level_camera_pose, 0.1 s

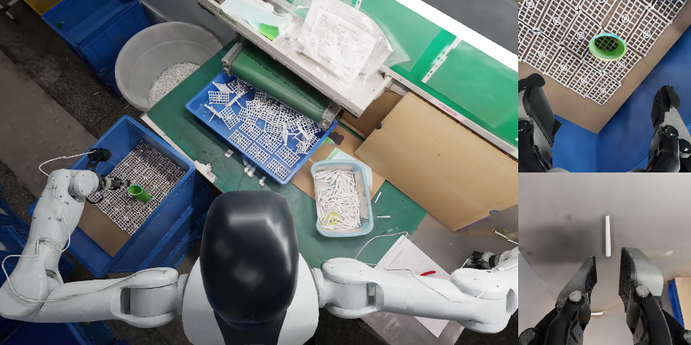R 763 1080 -5, 0 100 0, -70 0 72, 21. L -571 1029 292, 1 96 27, 100 0 -4, 91. Camera 1124, -1 95 31, 100 2 0
R691770249500600500430500572021 L357757323501596527600500496091

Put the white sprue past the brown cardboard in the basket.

R691773249500600500430500572021 L357757323501596527600500496092
